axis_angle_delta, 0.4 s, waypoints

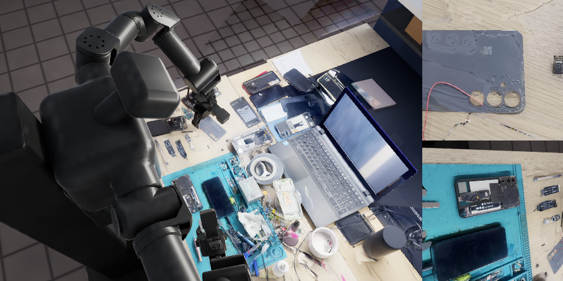R 147 -203 137, 12 65 -75, 98 -18 0, 33. L 346 269 11, 1 0 -100, -94 -34 0, 89. Camera 33 -476 1231, 21 46 -87, 91 -41 0

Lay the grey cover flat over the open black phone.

right position: 0.0 0.0 0.0; gripper: 3.4
left position: -0.3 0.1 -0.8; rotation: 0.41 0.89 -0.20 0.5; gripper: 8.7
